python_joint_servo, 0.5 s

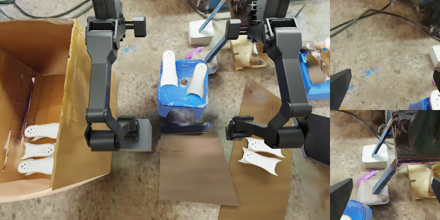R joints 1 71 73 -44 0 0, 356 -221 279, 75 3 -66, 4 -100 0, 85. L joints 0 69 75 -43 1 1, 354 230 305, 80 0 -60, -1 -100 -1, 86. Camera -129 65 844, 28 2 -96, 1 -100 -2
right.servo_j([0.023, 1.242, 1.280, -0.762, -0.006, -0.009])
right.gripper.move(0.085)
left.servo_j([0.006, 1.206, 1.306, -0.745, 0.009, 0.013])
left.gripper.move(0.086)

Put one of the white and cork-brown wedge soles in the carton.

left.servo_j([-0.159, 1.253, 1.327, -0.805, -0.042, -0.069])
